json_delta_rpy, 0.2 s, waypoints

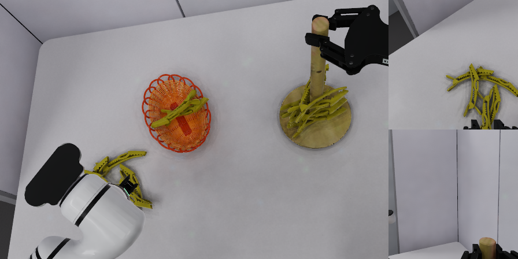R 467 -46 322, 39 91 -9, 92 -40 0, 22. L 295 313 91, 22 32 -92, 77 -63 -4, 28. Camera 144 -12 863, 33 22 -92, 2 -97 -22

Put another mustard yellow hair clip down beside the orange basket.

{"right": {"position": {"x": 0.0, "y": 0.1, "z": 0.0}, "rotation": {"roll": 0.0, "pitch": 0.0, "yaw": -0.1}, "grip": 0.00}, "left": {"position": {"x": 7.8, "y": 9.0, "z": -5.8}, "rotation": {"roll": -0.2, "pitch": -0.1, "yaw": -0.2}, "grip": 0.43}}
